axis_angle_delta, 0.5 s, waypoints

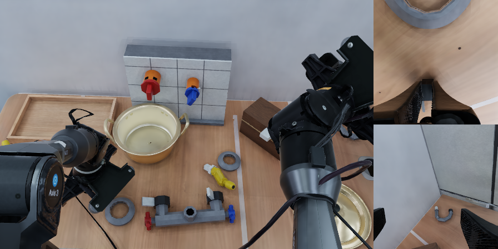R 287 -301 314, 70 -62 -36, -72 -62 -32, 92. L 240 213 18, 15 26 -95, -87 50 -1, 14. Camera -133 -41 702, 64 4 -77, 6 -100 0

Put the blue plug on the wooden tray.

right position: 4.5 9.3 -5.8; rotation: 0.29 0.24 0.93 23.6; gripper: 8.0
left position: -0.1 0.0 1.3; rotation: -0.74 0.60 0.29 0.5; gripper: 2.6
